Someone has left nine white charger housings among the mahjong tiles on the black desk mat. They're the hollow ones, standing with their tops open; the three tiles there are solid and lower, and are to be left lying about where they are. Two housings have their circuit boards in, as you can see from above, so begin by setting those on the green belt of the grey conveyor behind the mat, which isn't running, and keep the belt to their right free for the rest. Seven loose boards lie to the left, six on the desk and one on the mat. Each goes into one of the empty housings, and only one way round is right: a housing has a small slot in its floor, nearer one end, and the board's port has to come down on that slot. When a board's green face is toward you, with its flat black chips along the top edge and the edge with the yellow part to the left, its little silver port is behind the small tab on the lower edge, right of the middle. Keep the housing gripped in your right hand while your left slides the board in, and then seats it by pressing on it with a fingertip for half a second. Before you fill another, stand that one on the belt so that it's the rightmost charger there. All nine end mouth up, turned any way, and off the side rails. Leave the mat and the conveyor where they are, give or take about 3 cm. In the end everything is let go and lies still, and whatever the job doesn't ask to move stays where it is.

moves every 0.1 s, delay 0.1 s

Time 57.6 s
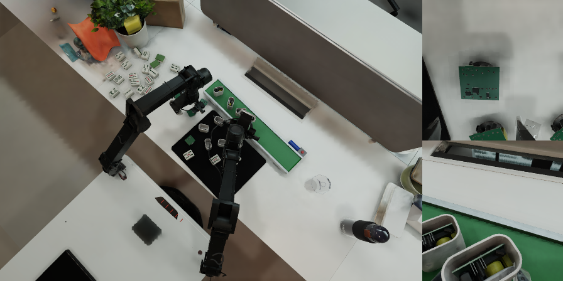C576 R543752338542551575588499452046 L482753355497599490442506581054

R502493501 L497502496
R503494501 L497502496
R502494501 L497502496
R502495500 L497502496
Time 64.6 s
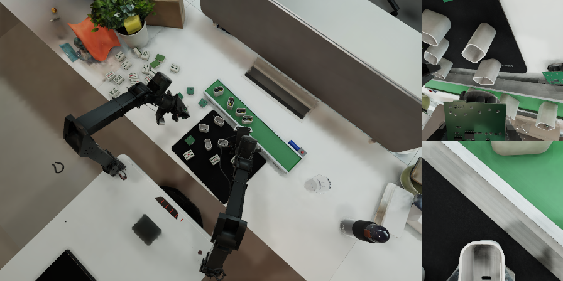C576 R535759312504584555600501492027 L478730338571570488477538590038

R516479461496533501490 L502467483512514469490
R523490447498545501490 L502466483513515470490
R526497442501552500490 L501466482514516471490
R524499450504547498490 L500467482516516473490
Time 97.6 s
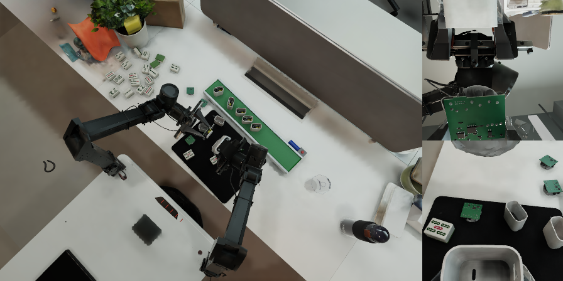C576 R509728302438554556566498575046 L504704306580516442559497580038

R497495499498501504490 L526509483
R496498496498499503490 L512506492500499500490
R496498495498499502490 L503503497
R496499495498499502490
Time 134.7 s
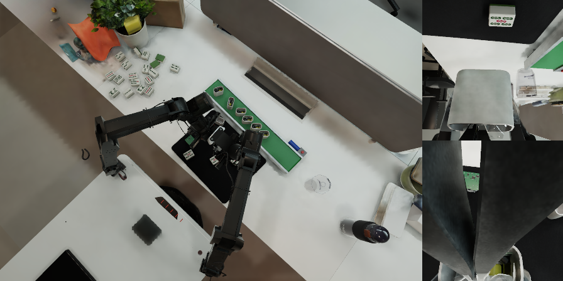C576 R511726301452579538562501578046 L510719302556570455561503579000

R494486502504499502490 L497513501500499504500
R494486502504499502490 L497513500500499504500
R496494500502499502490 L498504501501499502500
R497501499500499502490 L499496503502499500500
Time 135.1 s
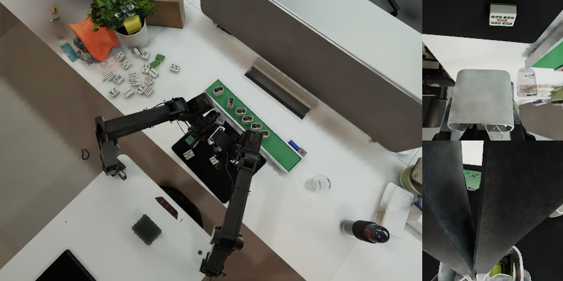C576 R511726301452579538563501578046 L510719301556569454561503579000

R497500500 L499497502
R497500499 L499498502
R498500498
R498500498
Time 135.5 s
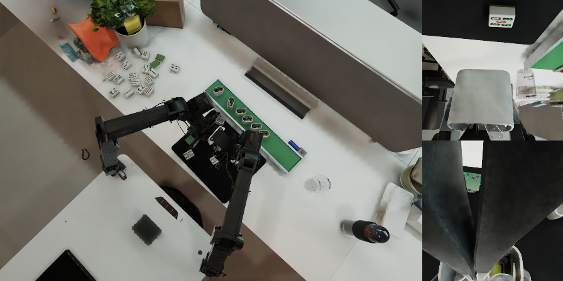C576 R510726301451578538562501578046 L510719302555570455560503580000

R498500498
R498500498
R499500498
hold
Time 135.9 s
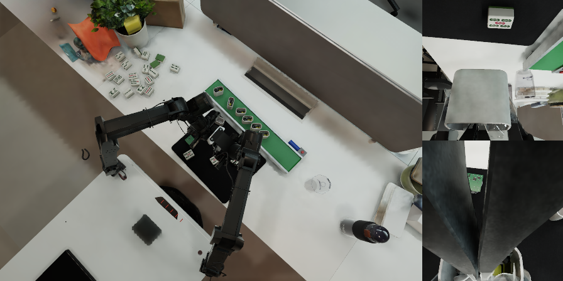C576 R510726301450578538562501578046 L510719302556571456560503580000

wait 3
L495489501499501500500
L490478503
L480476510503506498514
L472478515508510497507
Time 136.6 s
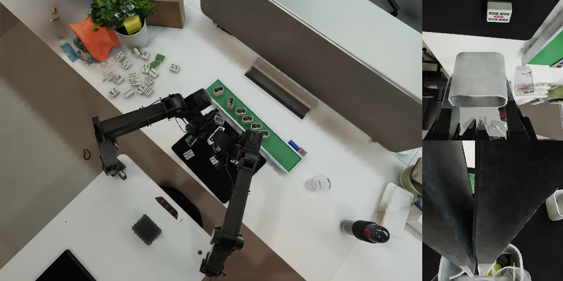C576 R510726301450578538562502578046 L507711304556570456562500579004

L474498514521522494509
L479516510532533491505
R511503503501505500490 L483525507536540490514
R522507506502510499490 L483525507536543490511
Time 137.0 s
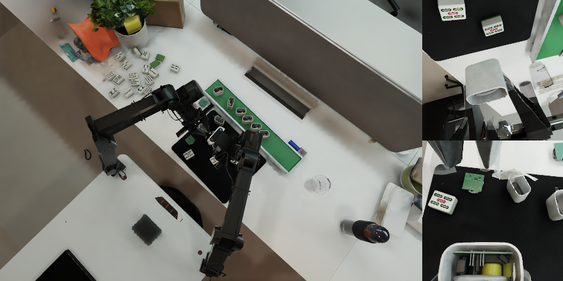C576 R510726300450578538563502578046 L498713309550578463582471549017

R540512511504516499490 L483523506535546490516
R551516513505521499490 L483523506534548491512
R558518514506524500490 L483523506532549492516
R559517515507524501490 L483523507531550493511
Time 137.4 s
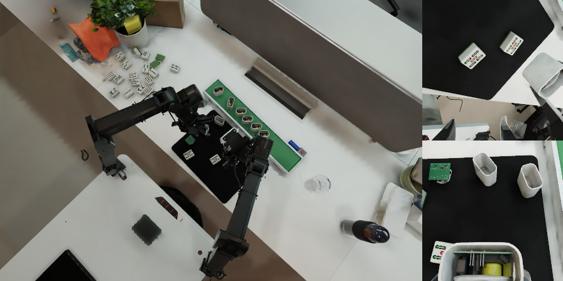C576 R526733303460576552579500561046 L492721312540587471586454481037

R559516516508524501490 L483522507529552495516
R558516516508524501490 L484522507528554496511
R558517516508524502490 L484523507526555497507
R559519515509523502490 L485524507525555498500
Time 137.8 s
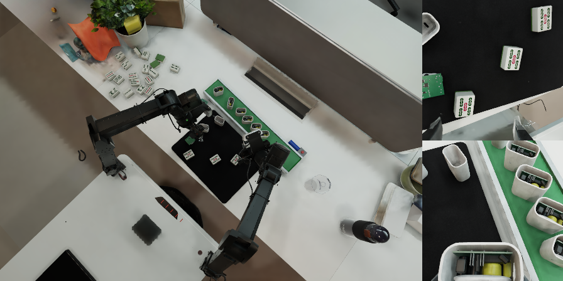C576 R547739308475569568594499535046 L485729315530593479549467419052

R560520514509523503490 L486522508523556498500
R560518514509523503490 L488521509522557499500
R542520511507517501490 L486521508520558501500
R525522508505510500490 L485522507518559503500
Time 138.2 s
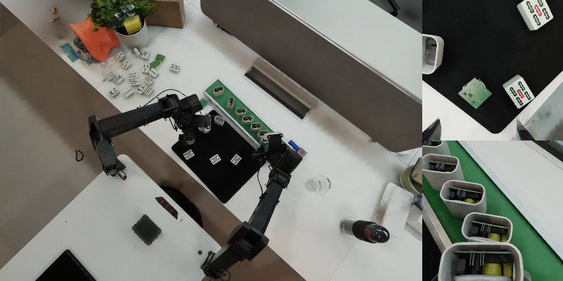C576 R566747311492562578600501510046 L480737318519597488482491402053

R510515506502504500490 L486527507514555504500
R504506504 L487533507512550504500
R503500502 L493536503506531502500
R503500502 L500536499502514501500
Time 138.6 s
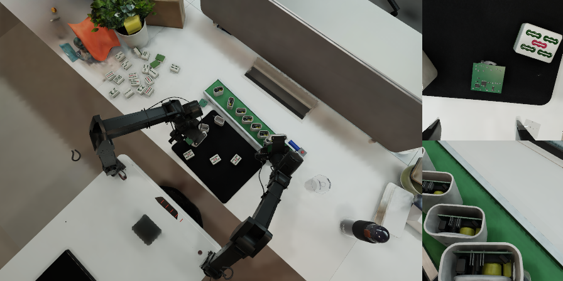C576 R568751312493561579600503507046 L475747320509599493430501428053

R503499503 L502522499500504500500
R503499503 L499511498
R503498503 L498504498
R504498503 L498503499
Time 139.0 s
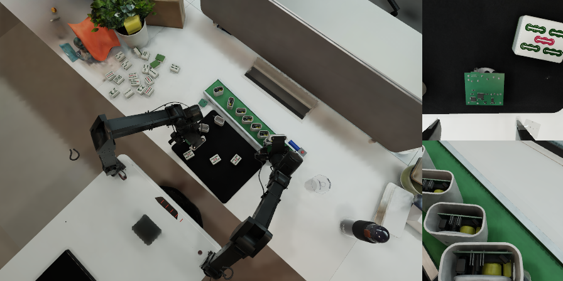C576 R568752312493561579600503507046 L476752320509599493428502430053

R504499503 L499503499
R503498503 L499503499
R503498503 L498503499
R504498503 L498502499
R504499503 L498502499
R504499502 L498502499
R504498503 L498502498
R504498503 L498502498
R504499502 L499502499
R504499503 L499502499
R504498503 L499502499
R504498503 L499502499
R504498503 L499502499
R504499503
R504499503
R503499502
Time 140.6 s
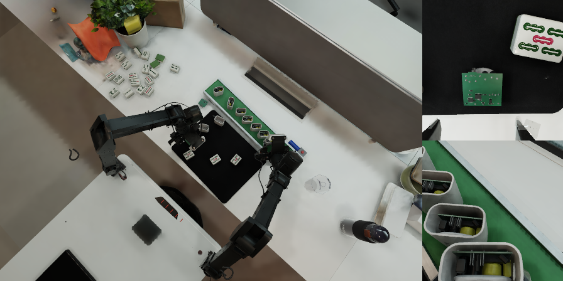C576 R568751312493561579600502507046 L476753320509599493428502430053

R503499502
R503499502
R505503502 L502507500
R507507503501502498490 L503514500
R507510502501502498490 L504520500
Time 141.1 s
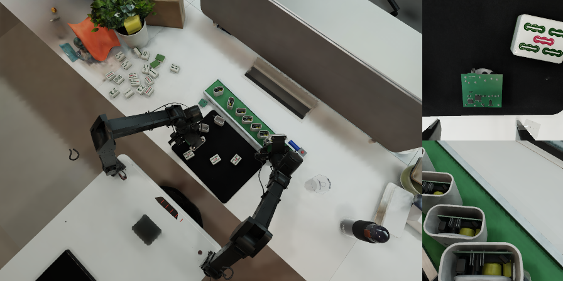C576 R568752312493560580600502507046 L476755320509599493428501431053

R506513501 L503521499
R503510501 L503520499
R501507500500501500490 L503518499
R502504500500501500517 L502511500500499500473
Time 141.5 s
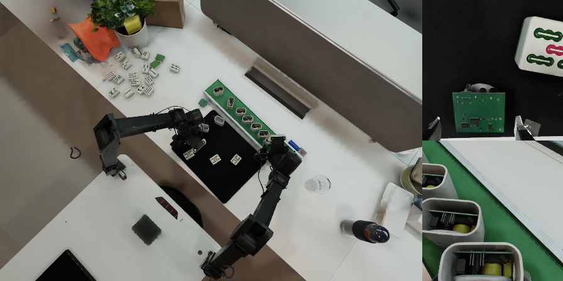C576 R568755312494560580600502507046 L476763319508599493427501431053

R502503501500501499516 L500505499499500500473
R502502501500501499511 L499501499499500500485
R502502501 L499501500499500500490
R501492497499500500500 L498489498498499501490
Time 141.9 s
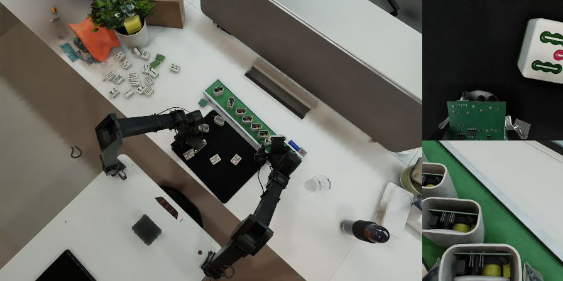C576 R568755312494560580600502507061 L476764319508599493427501431038

R500481493 L497476496498498501490
R498465491499498497500 L495467500494482497490
R498455490499497493500 L493463505491466493490
R482465495496487482500 L493470511488454489490
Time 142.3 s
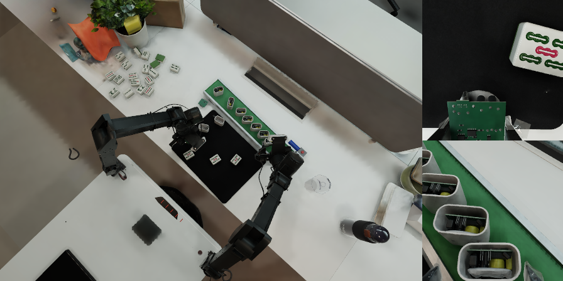C576 R567743310493561579600500509061 L475753320513599489442499419038

R468479500492478471500 L494477513486449488490
R455499507490469464500 L494481513482447488490
R451510510490465460500 L494480514480446487490
R454514510491463459500 L494479513477447487490
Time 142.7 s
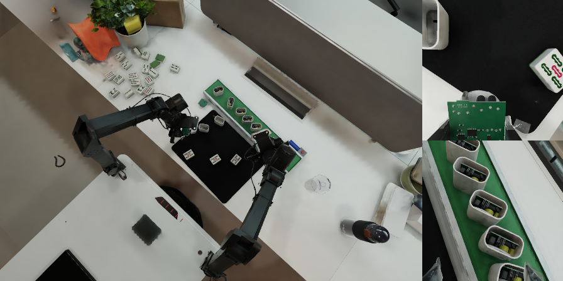C576 R551740312492570571583465544061 L470746324535593487503485401038

R456513511491461459500 L494479513476449487490
R457512512492460460500 L493478513473451487490
R457516511491460461500 L493477514471451487490
R458518510490459462500 L492477515469453486490
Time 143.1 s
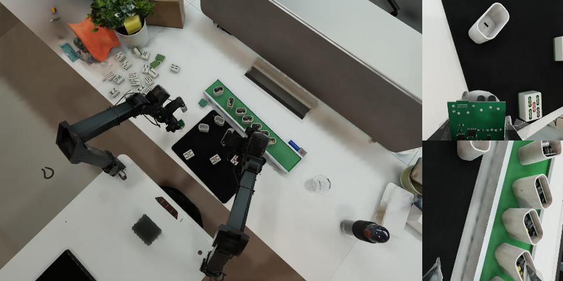C576 R533743317494579560525443578061 L466739329556582489556453432038

R459516510491458463500 L492477515468455485490
R459516510491457464500 L491476516466457483490
R459516509491456465500 L491474516464459482490
R459516509490456465500 L491473516461461481490
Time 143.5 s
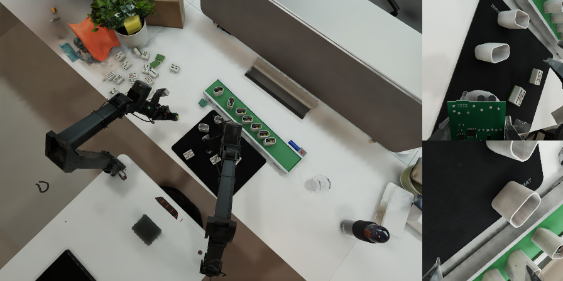C576 R515746322498586551456454577061 L461732334575567496566425496038

R460515509490456465500 L490473516460464481490
R464515508491458468500 L490473516460468481490
R468514506491461471500 L490474516461471480490
R478512504492470477500 L492478512468479483490
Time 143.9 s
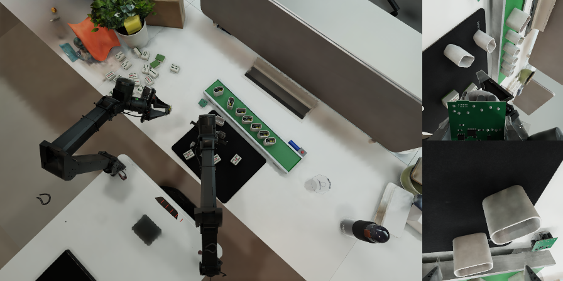C576 R498750327504590544410484540061 L456723340588548505537428559038

R487510501493478481500 L494482510475485487490
R496507500496489489500 L497489506487492493490
R501505500498496495500 L499496503495497498490
R504503500 L500498501
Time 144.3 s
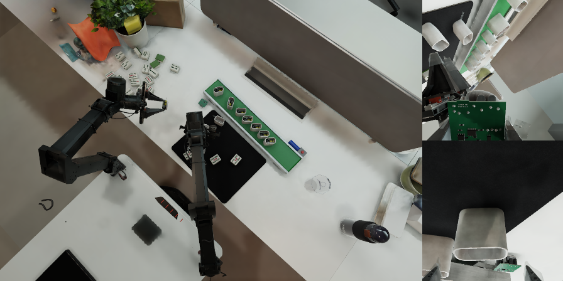C576 R493751328507591542402497522061 L455720342591541508521439577038

R504504499 L500498501
R504505499 L501497502
R504505499 L501497502
R504505499 L501497502
R504505499 L501497502
R504505499 L501497502
R504504499 L500497502
R504504498 L500498501
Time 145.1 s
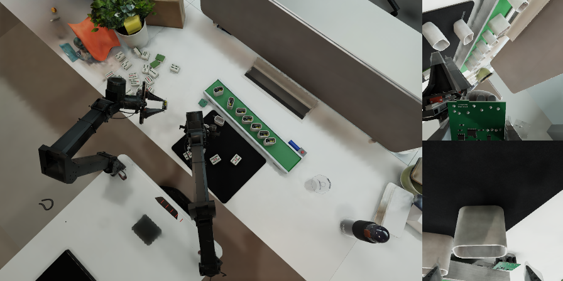C576 R493750329507590542402497522061 L455720342591541507521440577038

R504505498
R504505499
R504503500
R504503499
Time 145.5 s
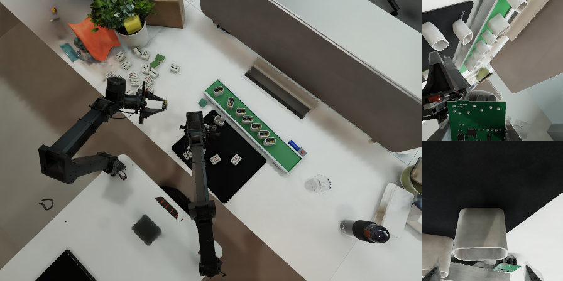C576 R493751329507591542402498522061 L455720342591541508521440577038

R504504498
R504504499
R504503500
R504503499
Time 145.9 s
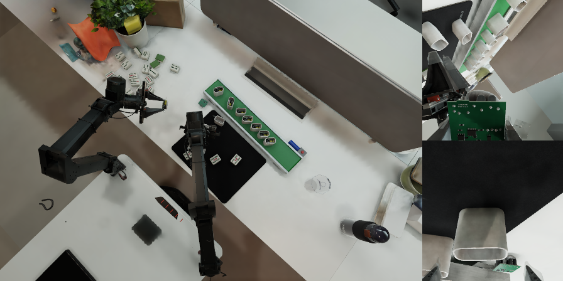C576 R493751329507591542402498522061 L455720343591541508521439577038

R504504499
R504504499
R504503499
R504503500
R504512504500500498500
R503520508501499499500
R504528510
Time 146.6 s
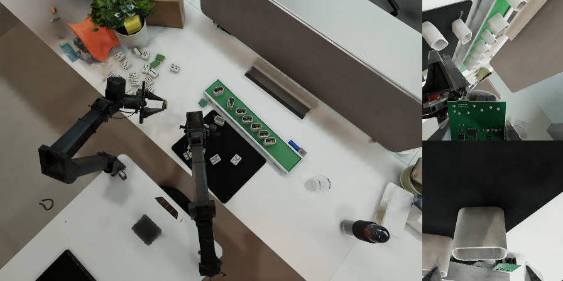C576 R493753330506590543402497521061 L455719343591541507521439577038

R505530510
R506519505499501498473
R506510500498501497473
R505503499499501497486
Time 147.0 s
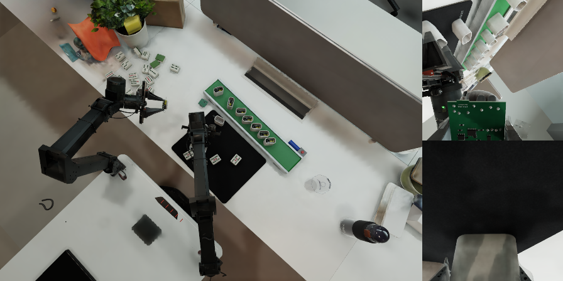C576 R494760332506591542402497521046 L455719343591541507521439577038

R505504498499501497489
R507496493498504497489
R510485490497507497489
R516483473494521500490
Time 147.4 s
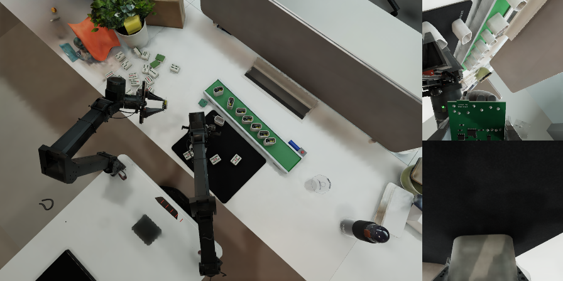C576 R495759330508591540403498523046 L455719343591541507521439577038

R520486460493533503490
R525491445492545504490
R527491438492553503490
R529489434494557500490
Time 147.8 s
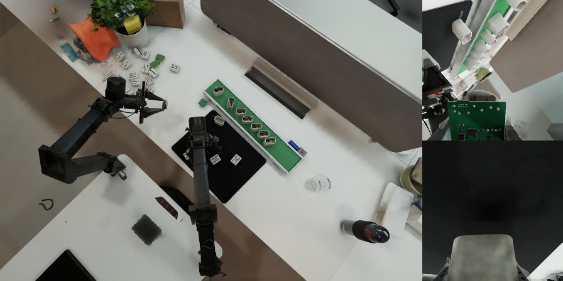C576 R501754312518595524426497567046 L455719343591541507521439577038

R529489433495558497490
R530489432497557494490
R529489431499556491490
R528493436501552488490
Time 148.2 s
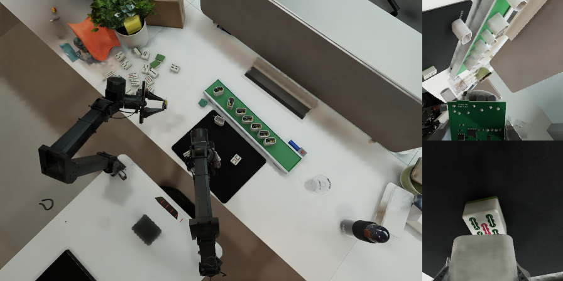C576 R509749286531595501487503599046 L455719343591541507521439577038

R526497441501548486490
R518516465502531489490
R511533486502516493490
R505534499502505497490
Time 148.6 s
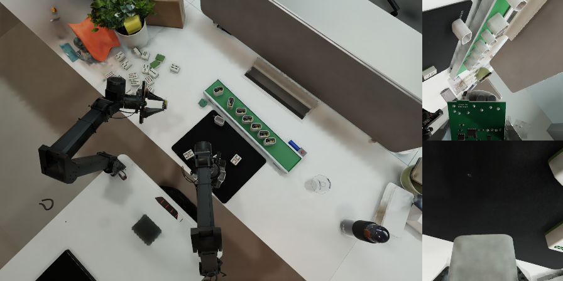C576 R515754271539591487530500595046 L455719343591541507521439577038

R502528501
R502515498
R503506496498500498490
R503501496497500498525
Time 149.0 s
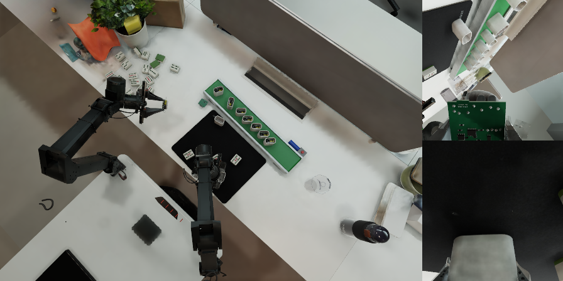C576 R515760272539592489531498595046 L455719343591540507521439577038

R503501496497500498525
R503501496498500498517
R503502496498500498500
R501490495497500498500
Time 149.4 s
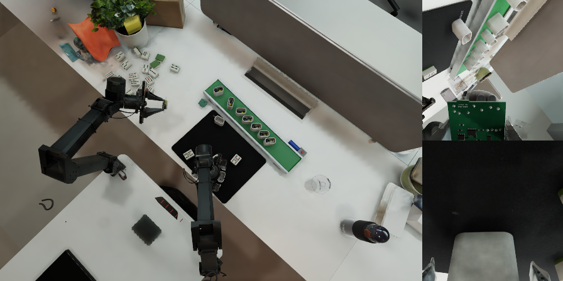C576 R515760272539592489531498595070 L455719343591540507521439577038

R500476495497501499500
R498463494495500506500
R497456492494499513500
R500467490493499520500
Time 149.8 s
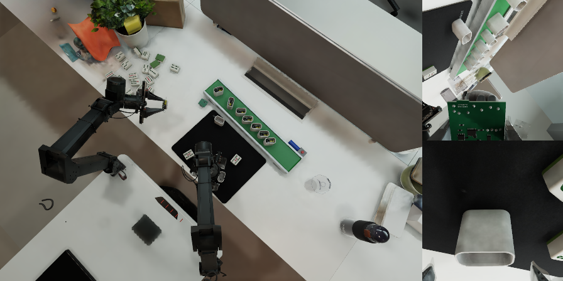C576 R513748272530595488532502595070 L455719343591540507521439577038

R503480488491498524500
R503493491496498528496
R502500495501497529500
R501502495504498531500
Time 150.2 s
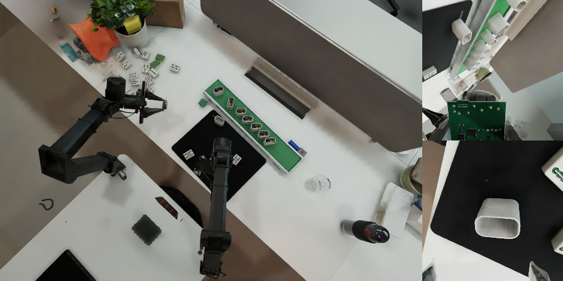C576 R515743271496599486530515594067 L455719343591540507521439577038

R501500494505498531500
R500500493506499532500
R500501493506499532500
R501505498510500532495
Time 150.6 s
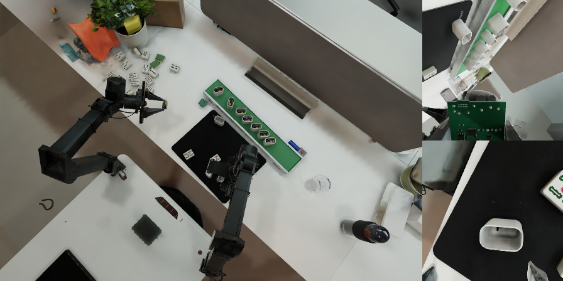C576 R516742270457590496525516596067 L455719343591540507521439577038

R503508502514501531495
R504509503518505528500
R504508503520507527500
R502513503516506519500
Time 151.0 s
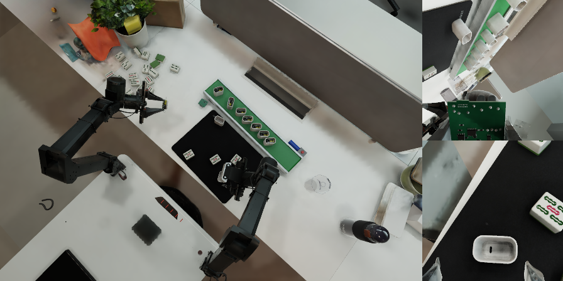C576 R519746270428567517528506596062 L455719343591540507521439577038

R500519503511504512500
R498516500504501505500
R498508497499500502500
R498502497
